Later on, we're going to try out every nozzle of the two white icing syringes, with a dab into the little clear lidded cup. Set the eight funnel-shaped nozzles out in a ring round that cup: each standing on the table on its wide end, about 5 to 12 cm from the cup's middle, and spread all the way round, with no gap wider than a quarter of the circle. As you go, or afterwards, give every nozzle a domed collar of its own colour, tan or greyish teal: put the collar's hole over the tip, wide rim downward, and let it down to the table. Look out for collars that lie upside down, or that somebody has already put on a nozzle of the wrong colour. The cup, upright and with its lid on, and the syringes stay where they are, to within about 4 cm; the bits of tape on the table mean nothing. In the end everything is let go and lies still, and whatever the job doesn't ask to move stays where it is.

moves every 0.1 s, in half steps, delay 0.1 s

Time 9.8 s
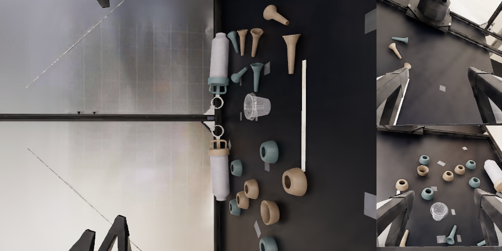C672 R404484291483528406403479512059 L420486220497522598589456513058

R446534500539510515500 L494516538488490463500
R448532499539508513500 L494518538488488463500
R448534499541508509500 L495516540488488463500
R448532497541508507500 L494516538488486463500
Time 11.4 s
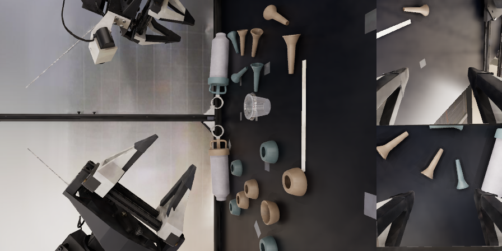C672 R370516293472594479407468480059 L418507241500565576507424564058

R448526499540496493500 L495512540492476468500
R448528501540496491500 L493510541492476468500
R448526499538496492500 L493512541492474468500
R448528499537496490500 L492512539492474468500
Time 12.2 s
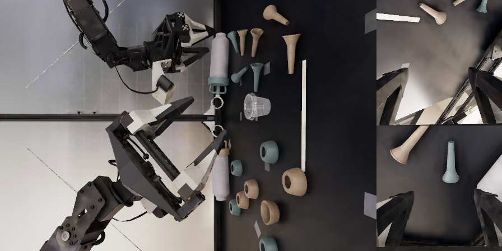C672 R353535294486595528407497464059 L416518253505575566453443568058

R480508497508500497500 L494500530497482478500
R490488497 L496502534496478474500
R492480497 L494508538494472470500
R494480496 L495508540492472470500
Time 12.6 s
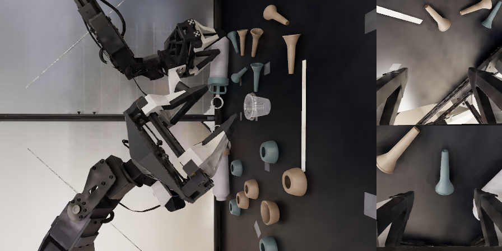C672 R352539295488594533407501464059 L416523258507578562435456562058

R492480497 L495508540492472470500
R494480496 L495506540492470468500
R494480496 L495506540494470468500
R494480496 L495506540494470470500
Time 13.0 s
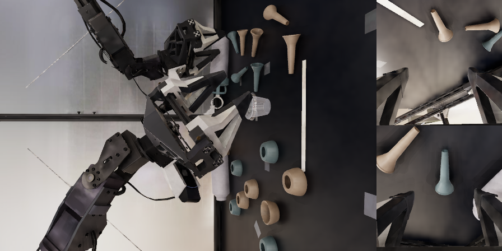C672 R352539295488594533407501464059 L415528264511581558417475551058

R494480496 L495506540492470470500
R494480496 L495504540492472472500
R494482496 L496492530497482482500
R494484498 L495492522501488488500
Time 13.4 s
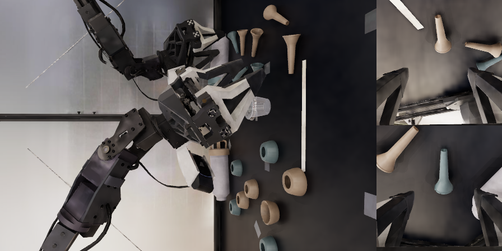C672 R351539295488594533407501464059 L414533268514583554408491538058

R496484496 L497494518503490492500
R498488498 L497496516503490492500
R498492498 L497492516504492494500
R498492498 L497488516504494494500
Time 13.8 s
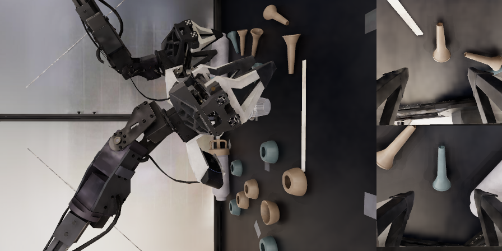C672 R351538294488594532407500464059 L414537270515583553405497532058

R500494498 L497488516504494494500
R500494498 L495486516504494494500
R500492498 L495486516504494496500
R500494498 L497480514504496498500
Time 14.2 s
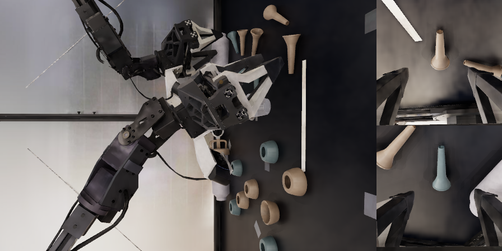C672 R351538294488594532407500464059 L414540271516583553404501529058

R498494500 L501474510
R500496498 L501472510
L501470510506500500500
L501470510506500500500
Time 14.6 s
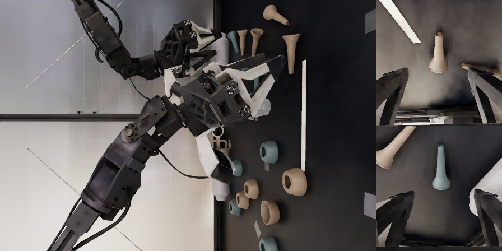C672 R351537294488594532407500464059 L414541272516584552404502527058

L501472510506500500500
L501472508
L501472508
L501472508
L499472510506500502500
L501472508
L501472508506502500500
L501472508
L499472508
L499472508
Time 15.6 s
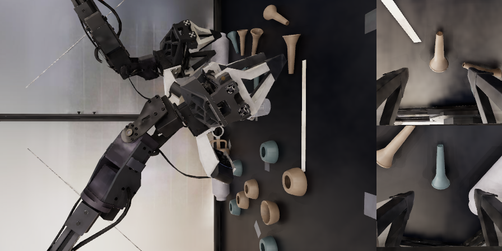C672 R351537294488594532407500464059 L414541272517583553404502527058

L499472508
L497474508
L499474508
L499474508
L499474508
L498474506
L498474506
L498478506
L500478506
L498478506
R506514504500498500473 L499492510506500502474
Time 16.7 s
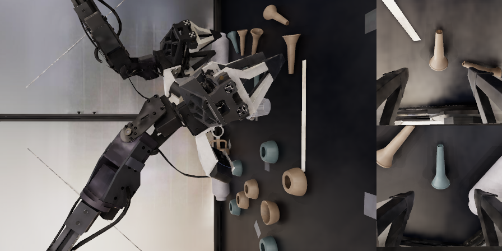C672 R351537294488594532407500464059 L414540272517583553404502528058

R510528503500498500474 L503506512506500502474
R510526505502498500484 L503506510504500502485
R510532507 L502514504
R508536505 L502518502
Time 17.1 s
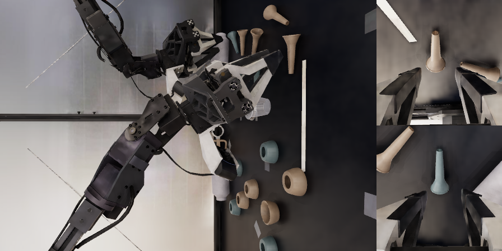C672 R351539294486594530407498464033 L413541273516582554404501527033

R510540505 L502518502
R509534507 L506512500
R510534507 L506510500
R510534507506500498500 L506512498
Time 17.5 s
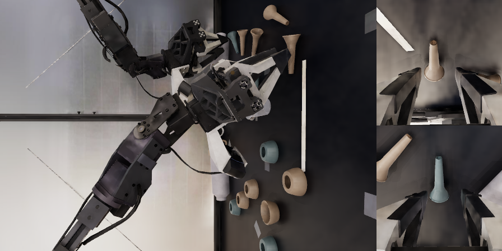C672 R350542294486594530407498463033 L413544274516582555404501527033

R510534507 L506514498
R512536507 L504516496
R512536507 L506516496
R511530509 L506512496
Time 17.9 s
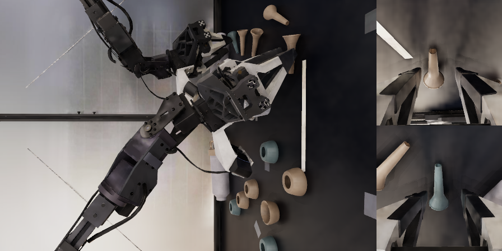C672 R350545294486594530407497464033 L413547274516582555404500527033

R510524507506500496500 L504506496
R510520507 L506502496
R510518507 L506502496
R510516505 L504498498
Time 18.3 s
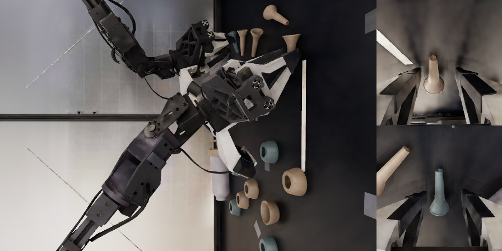C672 R350546294486594530407498464033 L413548274516582555404501527033

R510516507 L504498496
R508516505 L504498496
R508516505 L504500496
R508516505 L504500496
R510516507 L504500496
R510516507 L504498498
R508512503 L504498498
R508512503 L504498498
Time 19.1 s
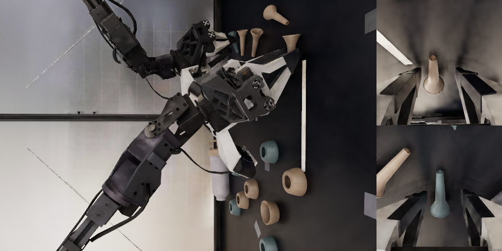C672 R351547294487594531407499464033 L413548274516582555404500527033

R508512505 L504498498
R508510503 L504498498
R508510503 L504498498
R508510503 L504498500
R508510503 L504498500
R508510503 L504498500
R508510503 L504498500
R506508504
R506506504 L504496502
R506506504
R506506504
R506506504
R506506504
R510508503 L502500500500500500467
R512510501 L502500500502500500467
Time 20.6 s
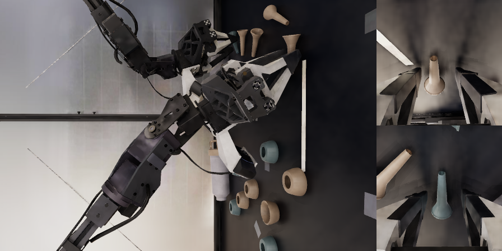C672 R351547295487594531407499464033 L413548274516582555404500527026

R508508499 L502500500502500500481
R504506500 L502500500500500500491
R502504502 L502502500500500500491
L500500500500500500491
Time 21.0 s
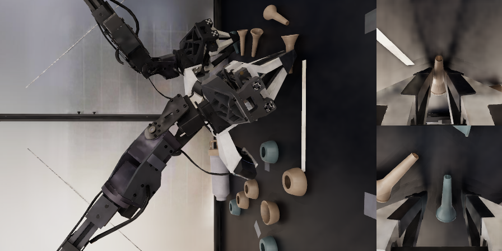C672 R352548295487594532407500463033 L414548273516582555404500527010

hold
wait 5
R500502500500500500468
R502500502500500500468
R502500502500500500481
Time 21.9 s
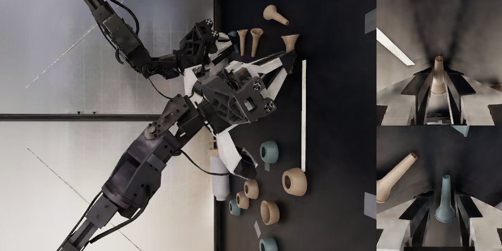C672 R352548295487594532407499463014 L414548273516582555404501527010

R504500502500500500492
R502500500500500500492
R502500500500500500492
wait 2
L498472506500502502491
L499444510502504504491
L490434507509512515491
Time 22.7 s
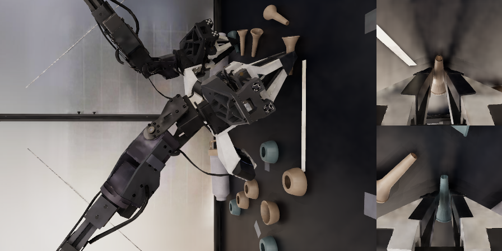C672 R352548295487594532407499463009 L414547273516583554404501528010

L480434503516520527491
L476446496518526535491
L473462490516526537491
L475470488516526537491
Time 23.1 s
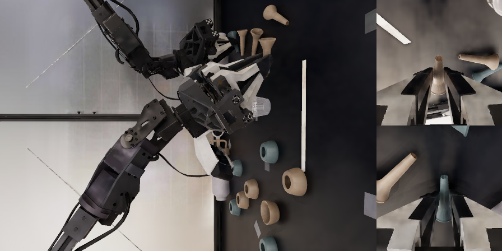C672 R352548295487594532407499463009 L412538271511581558411482542010

L475470488516524537491
L477472485514524537491
L475472484514526537491
L475474482513526539491
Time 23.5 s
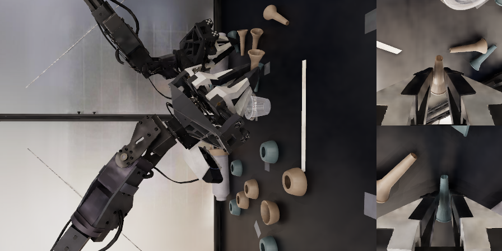C672 R352548295487594532407499463009 L409535268503578562426460554010

L473476480513524539491
L473478482511524539491
L473478480509526540491
R500472494498500500492 L471480482509524540491
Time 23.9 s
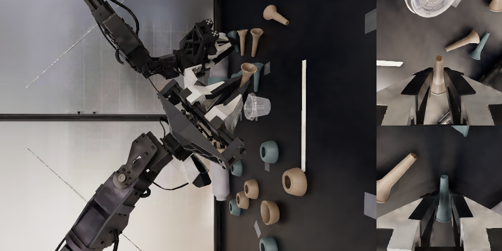C672 R352548295487594532407499463009 L406533264498576565444445562010

R497444488496500500492 L469478482509524540491
R506430476478502505492 L471480488517516539491
R513422461461502513492 L474484494525508538491
R523434458453502515492 L472484494523512539491
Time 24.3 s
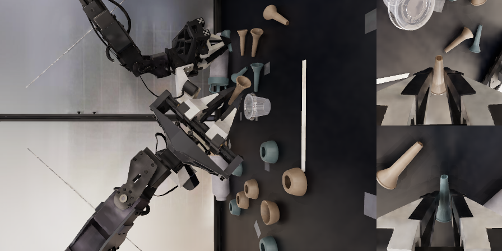C672 R353542294487595527406497465009 L403531261490570571467431564010

R532448462451502515492 L475482490513516541491
R534456464451504513492 L475482486507522544491
R536458466451504511492 L473484484505522542491
R536460468450506509492 L471484482505522542491
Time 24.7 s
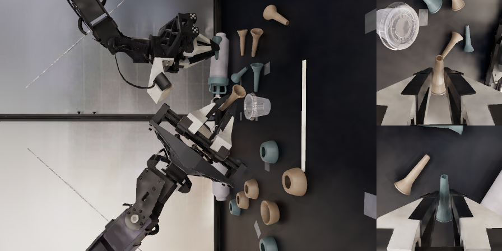C672 R359534288480598501407481470009 L400529258484562577492422562010

R538462465450506507492 L467484482503522544491
R538464463450506507492 L467486482503522546491
R537464459450506505492 L467486482503520544491
R539466455450506503492 L467488482501520544491
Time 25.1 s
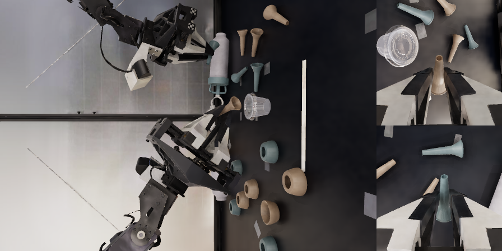C672 R367529282476593471407470482009 L397528254480557580524424560010

R539464453450508501492 L467490482501520544491
R543468451450508499492 L467492482501520544491
R545470451450508497492 L467492480501520544491
R549472449450506495492 L467492480501520544491
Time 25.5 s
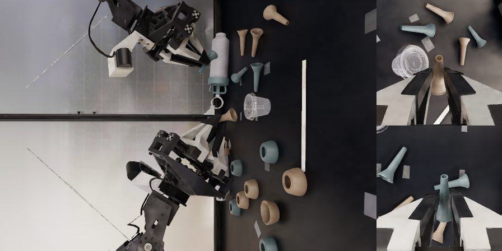C672 R375525275475581447406467495009 L393527250477552582550434556010

R549476449451506493492 L469492480501520544491
R553480446451508491492 L469494480499518544491
R554482444451508489492 L469496480497518544491
R558490442453508487492 L469496478495520542491
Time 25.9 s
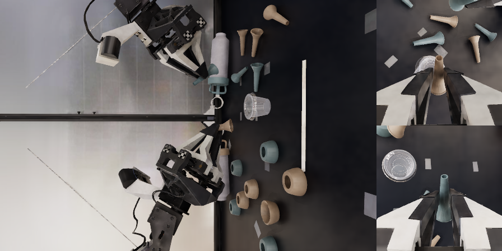C672 R384522268476567429404472506009 L390526247476548584570449550010

R560500442455508487492 L467498478495520542491
R560508442457508487492 L466500476495518540491
R560514442459506487492 L469500478494518538491
R545510455469504490492 L475500484496512528491
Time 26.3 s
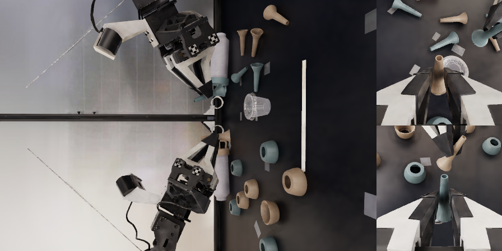C672 R395522258478548415403484516009 L386527243475546585586470541010

R545516457471504492492 L475502486496510526491
R545520455471506492492 L475502486496512526491
R551522453472506494492 L477502485496512526491
R535508460478504497492 L477502489499506518491
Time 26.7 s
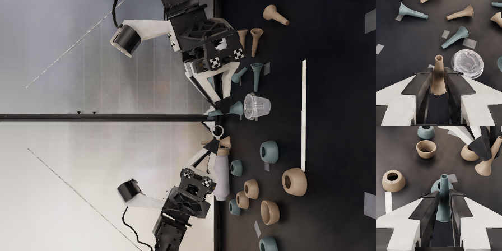C672 R404526251478535409402493521009 L383527240476545586593486534010

R522510467482502497492 L484514493499504512491
R514516473484502497492 L486524495499504510491
R512518475486502499492 L486536493499502508491
R517514477488502501492 L486532495498500506491
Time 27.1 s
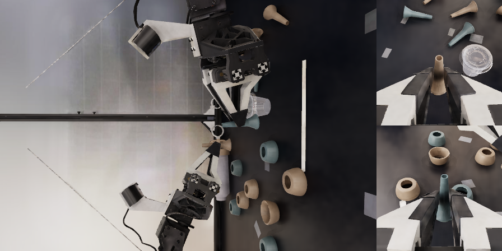C672 R408530247477527407403497523009 L382529239476544586595494530010

R515510479488502501492 L488530495498500504491
R511506481490502499492 L488526495498500504491
R509504483490500499492 L488524493498500504491
R509504483490500501492 L488524495
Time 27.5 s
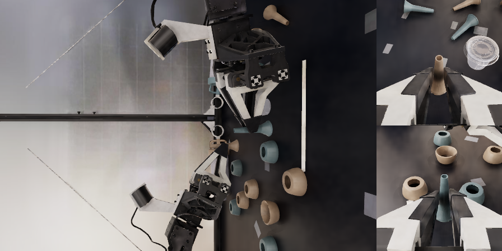C672 R411534245477523406403499524009 L381532238475544586596498528010

R509504483490500501492 L490524495498500504491
R509502483492500501492 L488520495
R505498488 L490516495
R503494490 L490512497
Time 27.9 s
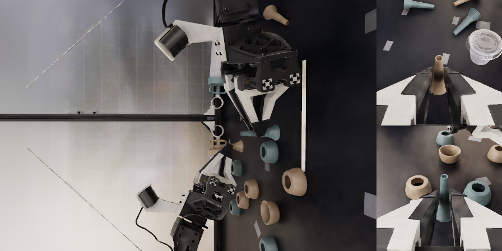C672 R412536244477521405403499524009 L381534238476544586596499527010

R501492490 L490512497
R501492490 L492510497
R501492490 L492510497
R501492490 L492510497
R501492492 L492510497
R501492490 L492510497
R501492490 L492510497
R501492490 L492510497
R501490492 L492510497
R501490492 L492510497
R501492492 L492506497
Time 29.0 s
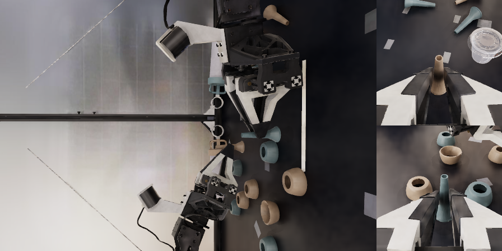C672 R412536244476520405403499524009 L381535238475544586596500528009

R501492492 L494504498
R502494494 L498504500
R502494494 L498504500
R502494494 L498504500
R502494494
R502494494 L496502500
R502494494 L496502500
R502496496 L496502500
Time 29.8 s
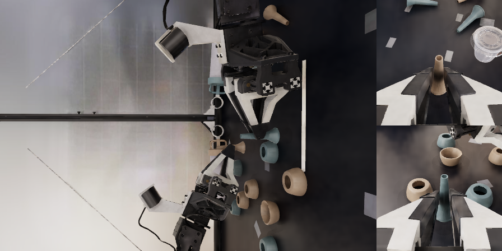C672 R412535243476520405403500524009 L380535238475544586596500528009

hold
hold
hold
hold
hold
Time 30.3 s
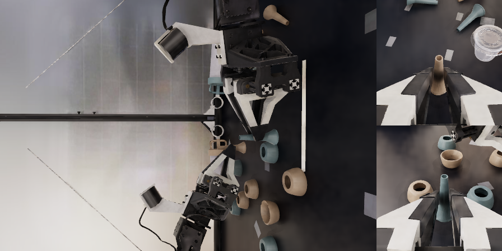C672 R412535243476519405403500524009 L380536237475544586596500528009

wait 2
R500510500 L498508502
R500518502 L500516502
R500522502 L500520500
R502514500 L498512500
R500512500 L498510500
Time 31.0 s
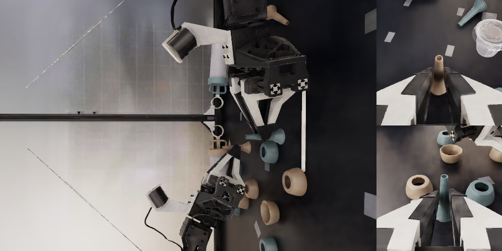C672 R412538243476519405403500524009 L380539237475544586596500528009

R502512498 L498512500
R500516500 L498514502
R500516500 L498514502
R500510500 L498510502
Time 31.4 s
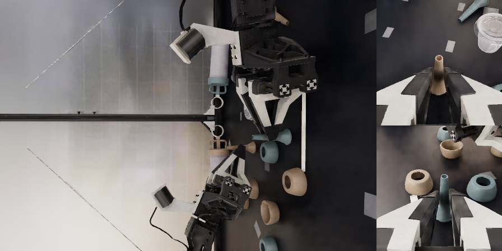C672 R412540243476519405403500524009 L380541237475544586596500528009

R500504500 L500504502
hold
hold
hold
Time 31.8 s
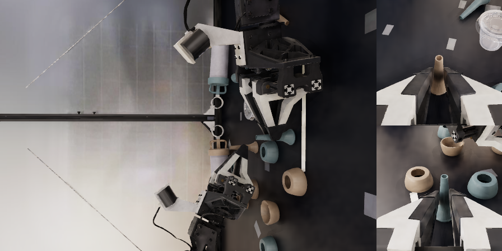C672 R412541243476519405403500524009 L380542237475544586596500528009

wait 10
R500502500500500500524 L500500500500500500540
R500502500500500500524 L500500500500500500540
R500500500500500498519 L502500500500502500536
L500500500500500500516
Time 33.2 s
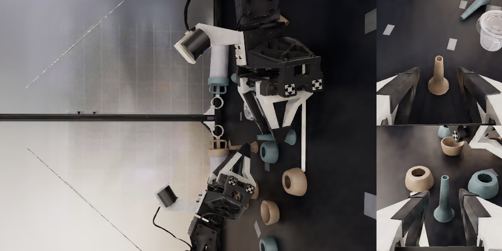C672 R412541243477519405403500524030 L380542237474544586596500529044

hold
hold
hold
hold
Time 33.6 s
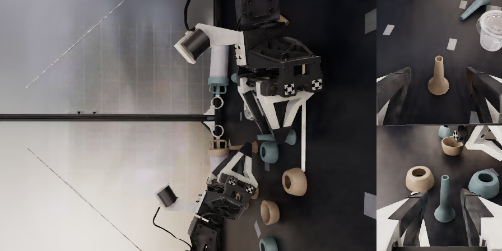C672 R412541243477519405403500524032 L380542237474544586596500529053

R500472494 L498472502
R499446488 L498446506498500500500
R490420495502500496500 L509442483486500503500
R480412507505500490500 L521458455474498504500
R479430513505502492500 L525478450474498502500
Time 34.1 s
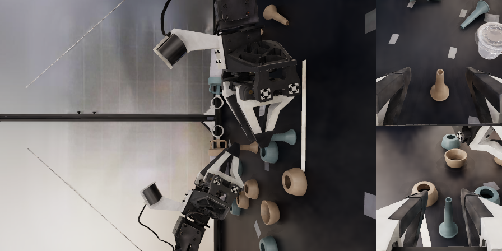C672 R413533242478521405403503523032 L380535236474548583596502529053

R466456528511502485500 L530492440470498498500
R460474539519500477500 L531500428464498496500
R460482535515502479500 L526502440470498496500
R456488539521504483500 L526504442468498494500
